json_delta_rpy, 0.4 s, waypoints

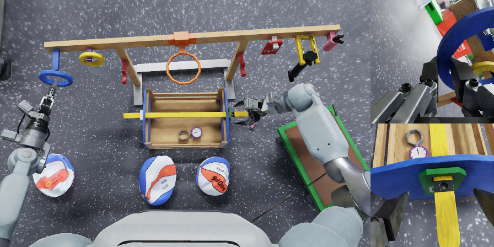R 446 -218 168, 1 64 -77, 100 -1 0, 77. L 514 481 349, 98 -16 -13, 3 -52 86, 15. Camera 155 -8 1213, 24 1 -97, 0 -100 -1

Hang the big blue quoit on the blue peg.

{"right": {"position": {"x": 0.0, "y": 0.8, "z": -1.4}, "rotation": {"roll": -0.1, "pitch": -0.1, "yaw": 0.2}}, "left": {"position": {"x": 41.6, "y": 2.4, "z": -3.1}, "rotation": {"roll": -0.5, "pitch": 0.0, "yaw": -0.5}, "grip": 0.00}}
